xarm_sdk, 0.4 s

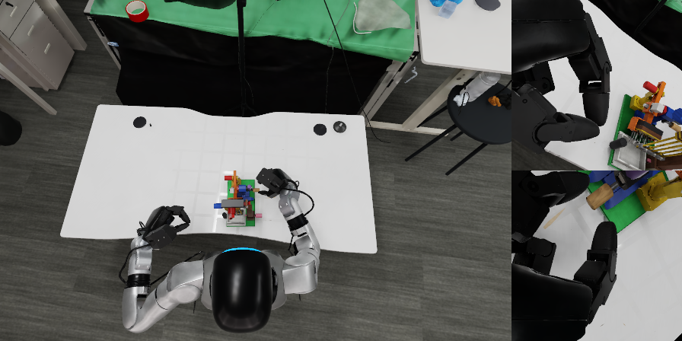R 313 -54 85, -18 72 -67, 97 0 -25, 34, tips 3 64 134, 1 108 129, -42 45 65. L 170 194 164, -7 -70 -71, -98 18 -9, 0, tips 17 -83 121, 16 -87 126, -36 -43 61. Camera -3 -33 1091, 36 0 -93, -2 -100 0
right.set_servo_cartesian([312.6, -54.5, 84.9, -159.4, -44.0, 75.5])
right.set_gripper_position(291)
right.move_thumb(3.3, 64.4, 134.0)
right.move_index(0.9, 107.8, 129.3)
right.move_middle(-42.4, 45.3, 64.6)
left.set_servo_cartesian([169.9, 193.6, 163.8, -172.7, -44.6, -105.7])
left.set_gripper_position(0)
left.move_thumb(17.4, -82.6, 121.1)
left.move_index(15.6, -86.6, 125.9)
left.move_middle(-36.3, -42.7, 60.6)

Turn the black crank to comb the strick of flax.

right.set_servo_cartesian([310.6, -56.5, 81.5, -159.3, -43.4, 74.9])
right.set_gripper_position(264)
right.move_thumb(3.3, 64.2, 134.1)
right.move_index(0.9, 107.9, 129.4)
right.move_middle(-42.4, 45.3, 64.5)
left.set_servo_cartesian([169.9, 193.5, 163.9, -172.8, -44.6, -105.5])
left.move_thumb(17.5, -82.7, 121.0)
left.move_index(15.6, -86.7, 126.0)
left.move_middle(-36.3, -42.7, 60.5)
